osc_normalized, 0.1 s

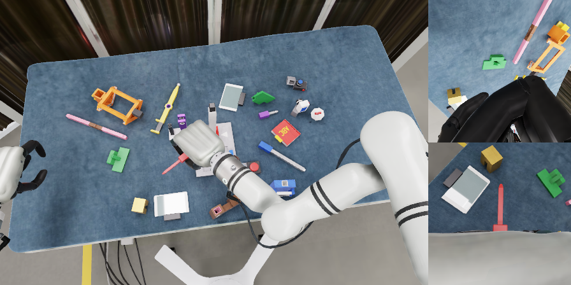R 366 54 103, -14 53 -84, 82 54 20, 14, tips -16 99 104, -34 113 132, -30 86 77, -42 86 60, -61 81 54. L 369 358 180, 31 -46 -83, 91 -9 39, 28, tips 10 93 112, 33 118 141, 31 83 84, 45 84 67, 61 81 58. Camera 147 10 760, 35 -5 -93, -14 -99 0

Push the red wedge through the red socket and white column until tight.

[0.001, -0.043, -0.003, 0.001, 0.008, -0.017, 1.00, 0.000, 0.000, 0.000, 0.000, 0.000, 0.000, 0.000, 0.000, 0.000, 0.000, 0.000, 0.000, 0.000, 0.000, 0.000, 0.000, 0.000, 0.000, 0.000, 0.000, 0.000, 0.33, 0.000, 0.000, 0.000, 0.000, 0.000, 0.000, 0.000, 0.000, 0.000, 0.000, 0.000, 0.000, 0.000, 0.000, 0.000]
